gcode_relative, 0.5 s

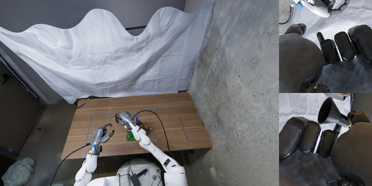R 537 172 279, 37 59 -72, -88 -3 -48, 17, tips -66 -152 218, -66 -178 219, -31 -144 124, -10 -148 121, 4 -149 111. L 381 172 393, 55 -76 -33, 83 46 33, 29, tips -51 141 226, -49 180 226, -23 143 133, -4 147 129, 11 154 118. Camera -90 -40 1311, 67 -1 -75, -6 -100 -3

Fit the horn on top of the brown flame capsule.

T1 G91 G1 X5.9 Y19.3 Z3.8 A2.8 B20.2 C2.0 S0.0
T2 G91 G1 X-11.6 Y7.2 Z22.4 A15.7 B-10.6 C5.4 S30.7
